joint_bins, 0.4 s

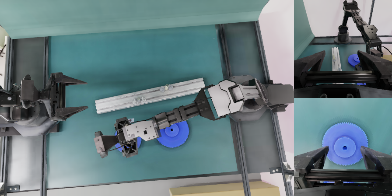R joints 15 39 -20 1 61 0, -143 71 51, -5 17 -98, 97 25 -1, 73. L joints 0 -52 68 0 -15 0, -2 172 306, 1 -100 -2, -100 -1 -1, 73. Camera -172 -28 989, 21 -1 -98, -7 -100 -1

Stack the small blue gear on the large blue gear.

128 129 126 128 130 128 255 128 128 128 128 128 128 253
